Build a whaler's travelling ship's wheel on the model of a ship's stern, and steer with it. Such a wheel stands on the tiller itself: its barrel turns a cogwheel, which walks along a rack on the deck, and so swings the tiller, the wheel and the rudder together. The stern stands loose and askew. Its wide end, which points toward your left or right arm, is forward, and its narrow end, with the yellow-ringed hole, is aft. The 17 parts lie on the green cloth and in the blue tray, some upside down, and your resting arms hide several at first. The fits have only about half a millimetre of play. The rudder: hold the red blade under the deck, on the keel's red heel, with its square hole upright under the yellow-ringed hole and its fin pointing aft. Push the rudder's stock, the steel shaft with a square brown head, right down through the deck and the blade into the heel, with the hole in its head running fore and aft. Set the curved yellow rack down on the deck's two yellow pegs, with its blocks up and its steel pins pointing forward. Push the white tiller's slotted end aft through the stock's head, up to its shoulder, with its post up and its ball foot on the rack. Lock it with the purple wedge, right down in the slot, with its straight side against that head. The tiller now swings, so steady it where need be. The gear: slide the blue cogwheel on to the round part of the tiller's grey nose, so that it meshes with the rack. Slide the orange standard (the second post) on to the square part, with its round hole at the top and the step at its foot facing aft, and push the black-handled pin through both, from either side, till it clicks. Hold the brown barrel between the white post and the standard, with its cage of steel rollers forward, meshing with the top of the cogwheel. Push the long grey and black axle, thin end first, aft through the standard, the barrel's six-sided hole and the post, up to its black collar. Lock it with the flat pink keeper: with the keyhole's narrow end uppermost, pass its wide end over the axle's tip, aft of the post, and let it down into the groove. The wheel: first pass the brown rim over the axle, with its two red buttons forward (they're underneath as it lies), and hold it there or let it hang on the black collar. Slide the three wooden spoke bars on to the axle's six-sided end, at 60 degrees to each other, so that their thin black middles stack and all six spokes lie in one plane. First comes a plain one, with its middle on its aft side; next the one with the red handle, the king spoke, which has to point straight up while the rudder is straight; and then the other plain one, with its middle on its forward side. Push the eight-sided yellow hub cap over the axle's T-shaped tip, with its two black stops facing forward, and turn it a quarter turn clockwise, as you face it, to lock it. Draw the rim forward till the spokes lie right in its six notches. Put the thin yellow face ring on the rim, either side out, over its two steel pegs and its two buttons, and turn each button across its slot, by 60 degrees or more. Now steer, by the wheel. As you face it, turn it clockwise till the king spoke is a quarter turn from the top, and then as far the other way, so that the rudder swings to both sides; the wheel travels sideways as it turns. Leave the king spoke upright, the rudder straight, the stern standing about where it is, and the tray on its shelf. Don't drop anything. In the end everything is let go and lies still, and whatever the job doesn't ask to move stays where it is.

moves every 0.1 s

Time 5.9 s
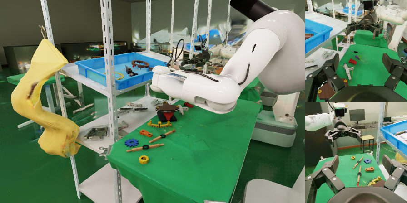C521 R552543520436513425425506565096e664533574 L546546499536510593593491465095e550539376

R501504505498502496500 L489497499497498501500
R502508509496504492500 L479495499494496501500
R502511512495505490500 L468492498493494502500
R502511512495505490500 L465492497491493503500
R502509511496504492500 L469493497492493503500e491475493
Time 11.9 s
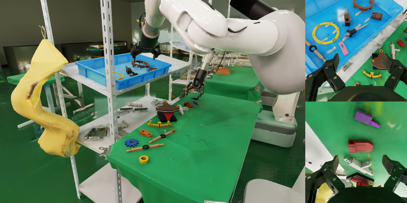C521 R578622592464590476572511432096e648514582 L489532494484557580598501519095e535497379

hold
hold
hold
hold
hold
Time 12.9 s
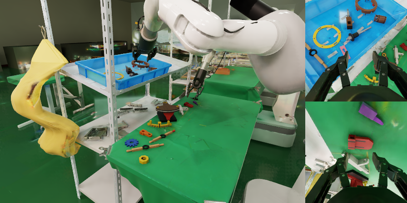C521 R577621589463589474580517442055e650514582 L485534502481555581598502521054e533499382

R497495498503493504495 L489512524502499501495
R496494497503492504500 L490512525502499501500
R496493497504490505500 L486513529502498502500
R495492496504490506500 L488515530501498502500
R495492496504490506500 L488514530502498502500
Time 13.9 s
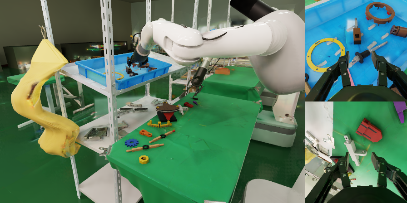C521 R573614584457585471590539479053e654514582 L471547530471546584595506530052e527509398

R495492495505489506500 L488516531502497502500
R494491495505487507500 L489515532502498503500
R495493496504491505500 L492511524502499502500
R496493495504490506500 L495510519
R495491493506486508500 L493509518
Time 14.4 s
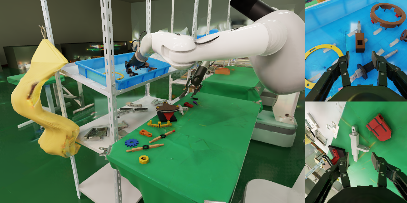C521 R570611581454583468587550503053e656514582 L466553542467543584594508533052e526514407

R494489493506485508500 L498507513
R493488492507485509500 L501503506e501507505
R493488491507485509500
R494489492507485509500
R494489492507485509500
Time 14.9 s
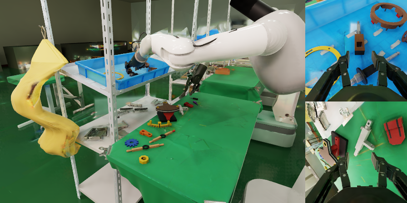C521 R567605576451580465573560533053e657514582 L466554544467543584594508533052e526515411

R494489491507485509500
R494489490507485509500
R494489490507485509500
R495489491507485509500
R495489491507485509500
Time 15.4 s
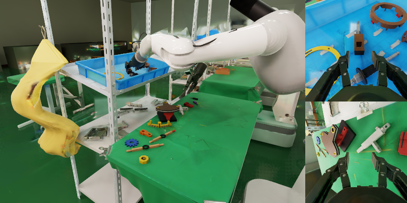C521 R564600571448576461549564560053e658514582 L466554545467543584594508532052e526515411

R494489490507485509500
R493489489507485509500
R493489488507485510500
R493488489507485510500
R494489489507485509500
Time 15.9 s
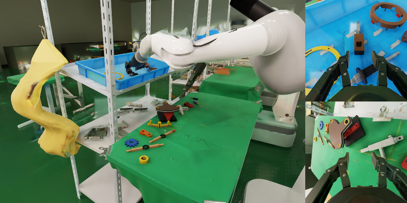C521 R561595565448573456519560578053e657514582 L466554545467543584594508532052e526515411

R494489489507485510500
R493488490507485510500
R494489490507485510500e495495501
R493489491507487509500e496494501
R494491494506490507500
